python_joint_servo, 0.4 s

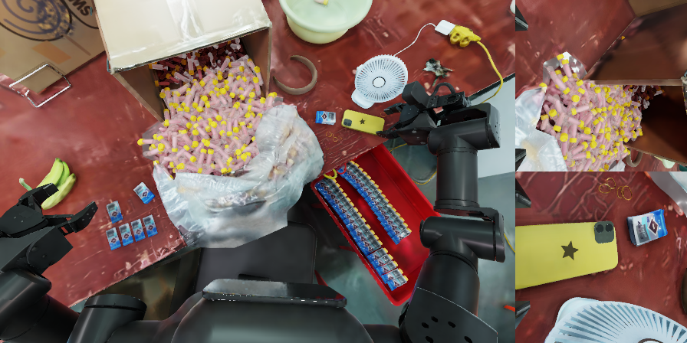R joints -37 -44 21 -54 10 10 82, 535 -431 39, 21 47 -86, 91 -41 0, 85. L joints 30 24 68 -154 2 78 -87, 254 433 238, 75 -33 -57, -37 -93 4, 105. Camera 203 6 752, 20 0 -98, 2 -100 0
right.servo_j([-0.637, -0.771, 0.362, -0.945, 0.170, 0.169, 1.432])
right.gripper.move(0.085)
left.servo_j([0.519, 0.427, 1.188, -2.682, 0.033, 1.363, -1.524])
left.gripper.move(0.105)

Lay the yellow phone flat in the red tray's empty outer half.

right.servo_j([-0.635, -0.749, 0.370, -0.929, 0.179, 0.165, 1.409])
right.gripper.move(0.084)
